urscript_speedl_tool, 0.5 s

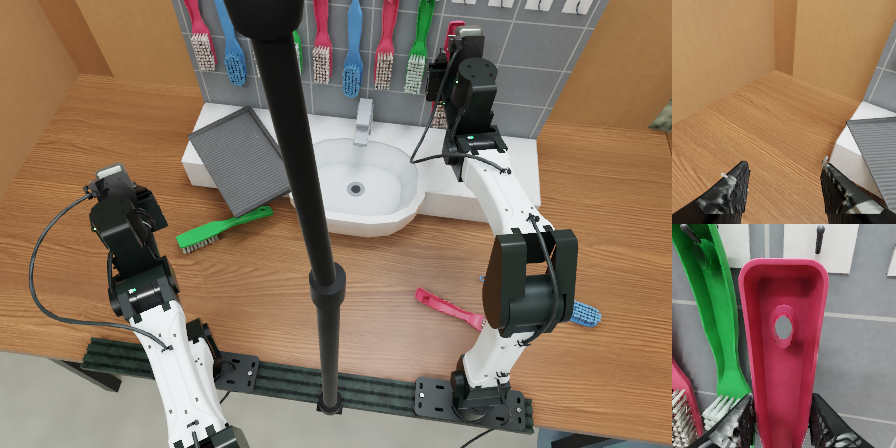R 207 614 727, 0 6 100, 100 -3 0, 26. L -370 695 476, -44 26 86, 89 0 46, 45. Camera 981, 0 86 51, 100 0 0

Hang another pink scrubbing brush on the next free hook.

speedl(in_tool([-0.001, 0.000, 0.006, 0.00, 0.00, 0.00]), a=5) # right
rq_move(199) # right
speedl(in_tool([0.000, 0.000, 0.000, 0.00, 0.00, 0.00]), a=5) # left
rq_move(135) # left
